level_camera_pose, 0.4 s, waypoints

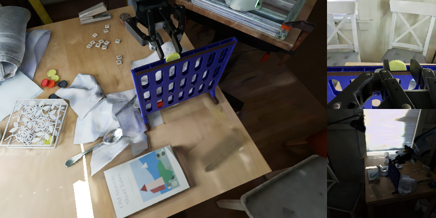R 12 276 285, 36 31 -88, -93 0 -38, 37. Camera 535, 0 88 47, 100 0 0
R503569321536531412407500462037

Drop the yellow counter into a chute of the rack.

R504560322537531412408500461050
